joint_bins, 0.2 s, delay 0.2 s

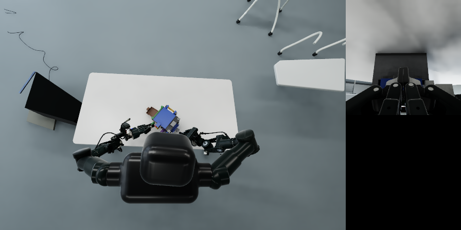R joints 55 -40 -26 109 -114 -8 -26, 273 -109 68, 44 56 -70, -79 61 0, 3. L joints -17 28 -21 -72 88 8 -32, 325 100 78, 50 -80 -33, -41 -56 72, 29. Camera 10 -45 1283, 31 0 -95, 2 -100 1

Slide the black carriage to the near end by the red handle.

128 128 128 128 128 128 128 9 128 128 128 128 128 128 128 84
